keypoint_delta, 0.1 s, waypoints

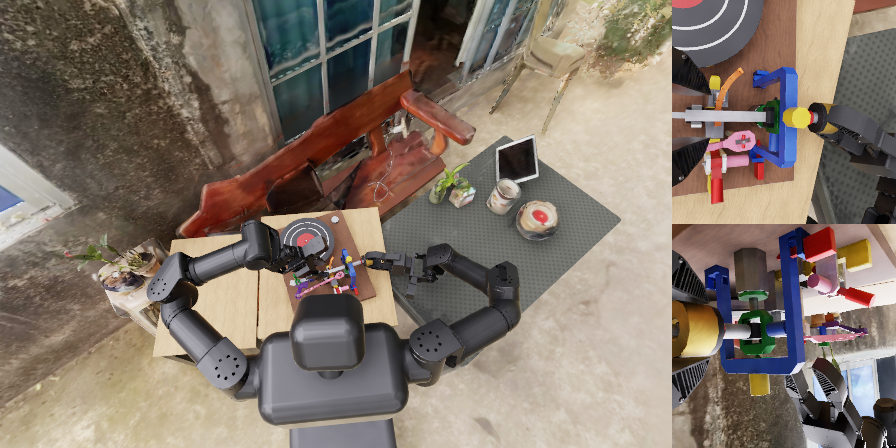R 94 1172 499, -98 6 19, -4 -99 10, 44. L -68 1120 441, 49 85 18, 33 1 -94, 36. Camera 1300, -2 87 49, 100 2 0

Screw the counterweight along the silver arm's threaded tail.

R501493501502506493499516503 L498501500501498504505498495
